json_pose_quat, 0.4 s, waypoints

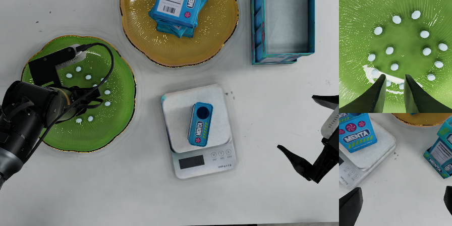R 261 -246 154, 38 50 -78, 80 -60 1, 99. L 316 184 56, 2 1 -100, 32 -95 0, 20. Camera 288 -29 805, 0 2 -100, -4 -100 -2
{"right": {"position": [0.261, -0.246, 0.154], "rotation": [0.145, -0.843, -0.425, -0.296], "gripper": 0.099}, "left": {"position": [0.316, 0.184, 0.056], "rotation": [0.003, -0.987, -0.160, -0.010], "gripper": 0.020}}

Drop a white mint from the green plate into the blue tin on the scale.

{"right": {"position": [0.259, -0.242, 0.157], "rotation": [0.159, -0.840, -0.425, -0.297], "gripper": 0.100}, "left": {"position": [0.315, 0.185, 0.048], "rotation": [0.006, -0.988, -0.153, -0.008]}}
